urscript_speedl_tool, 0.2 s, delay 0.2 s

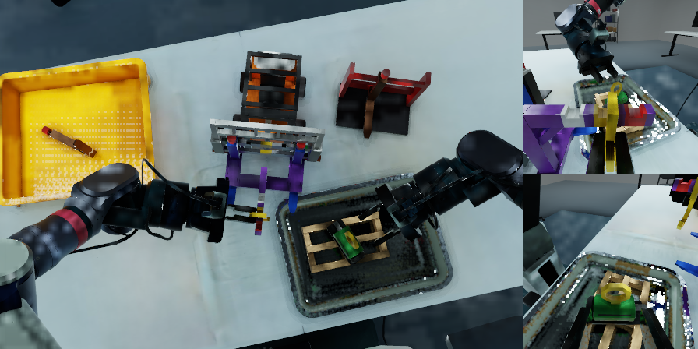R 221 875 76, -77 43 -47, -52 0 85, 47. L -23 828 96, 98 18 -11, -12 0 -99, 8. Camera 992, 0 98 21, 100 0 0

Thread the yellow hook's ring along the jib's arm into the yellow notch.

speedl(in_tool([0.000, 0.000, 0.000, 0.00, 0.00, 0.00]), a=5) # right
rq_move(0) # right
speedl(in_tool([-0.004, -0.011, 0.002, 0.00, 0.00, 0.00]), a=5) # left
rq_move(255) # left
